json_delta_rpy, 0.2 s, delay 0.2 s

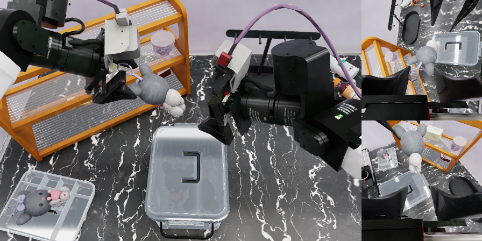R 329 -18 249, 41 82 -40, 89 -46 -3, 65. L 369 133 300, 26 -76 -59, -95 -10 -28, 62. Camera 4 0 705, 56 7 -83, 4 -100 -6

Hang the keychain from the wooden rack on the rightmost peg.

{"right": {"position": {"x": 6.2, "y": 17.3, "z": 2.2}, "rotation": {"roll": -0.9, "pitch": 0.1, "yaw": 1.5}, "grip": 0.70}, "left": {"grip": 0.24}}
